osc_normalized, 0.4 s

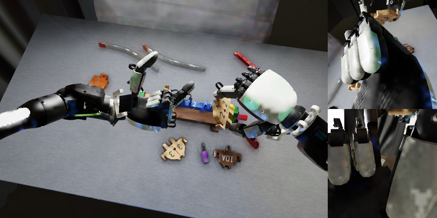R 408 -92 204, -13 76 -64, -70 -53 -48, 66, tips 37 120 70, 41 30 81, 24 77 -1, 40 74 -13, 55 71 -26. L 464 38 241, 82 -49 30, -32 -82 -47, 89, tips 13 -131 84, 17 -18 93, 15 -74 14, 32 -73 3, 49 -72 -7. Camera 152 16 750, 40 6 -92, 14 -99 0

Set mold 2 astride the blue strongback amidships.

[-0.135, 0.020, 0.085, 0.093, -0.057, 0.044, 0.52, 0.000, 0.000, 0.000, 0.000, 0.000, 0.000, 0.000, 0.000, 0.000, 0.000, 0.000, 0.000, 0.000, 0.000, 0.000, -0.101, -0.285, 0.183, 0.146, -0.738, -0.321, -0.86, 0.000, 0.000, 0.000, 0.000, 0.000, 0.000, 0.000, 0.000, 0.000, 0.000, 0.000, 0.000, 0.000, 0.000, 0.000]
